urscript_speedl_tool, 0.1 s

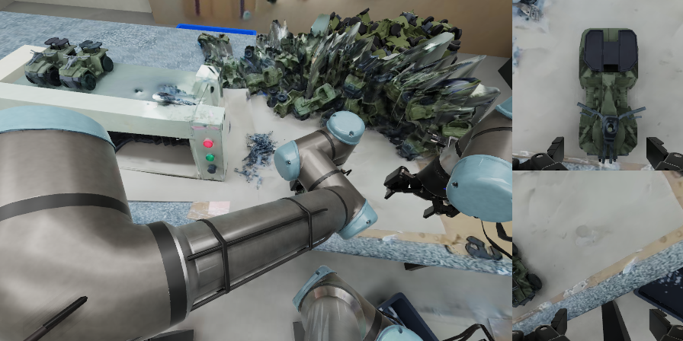R 384 512 231, 0 100 0, 84 0 -54, 88. L 193 651 331, -1 100 0, 100 1 5, 88. Camera 753, 2 84 54, 100 -3 0

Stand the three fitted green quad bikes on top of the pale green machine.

speedl(in_tool([0.000, 0.000, 0.000, 0.00, 0.00, 0.00]), a=5) # right
rq_move(0) # right
speedl(in_tool([0.004, -0.004, 0.009, 0.00, 0.00, 0.00]), a=5) # left
rq_move(0) # left
